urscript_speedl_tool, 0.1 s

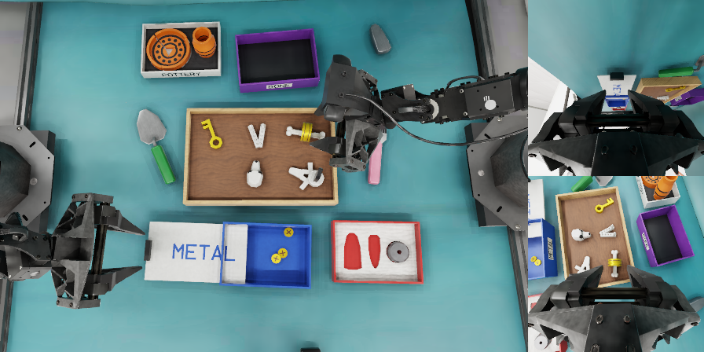R 91 607 207, -62 77 12, 18 0 98, 51. L -206 586 1, 50 87 -3, 4 1 100, 47. Camera 673, 0 98 20, 100 0 0

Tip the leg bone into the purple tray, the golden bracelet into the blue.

speedl(in_tool([-0.009, -0.004, 0.036, 0.00, 0.00, 0.00]), a=5) # right
rq_move(54) # right
speedl(in_tool([0.000, 0.000, 0.000, 0.00, 0.00, 0.00]), a=5) # left
rq_move(65) # left
